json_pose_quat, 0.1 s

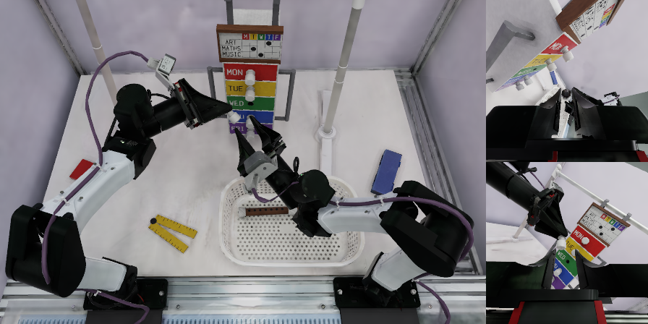R 293 5 305, 65 63 42, 32 -74 60, 40. L 339 54 321, 51 -86 1, -49 -27 83, 20. Camera -175 0 944, 51 2 -86, 0 -100 -2
{"right": {"position": [0.293, 0.005, 0.305], "rotation": [0.019, -0.396, -0.363, -0.843], "gripper": 0.040}, "left": {"position": [0.339, 0.054, 0.321], "rotation": [0.602, 0.702, -0.021, 0.381], "gripper": 0.020}}

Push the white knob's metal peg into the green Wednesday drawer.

{"right": {"position": [0.295, 0.007, 0.301], "rotation": [0.020, -0.403, -0.371, -0.837]}, "left": {"position": [0.339, 0.058, 0.330], "rotation": [0.600, 0.698, -0.001, 0.391], "gripper": 0.000}}
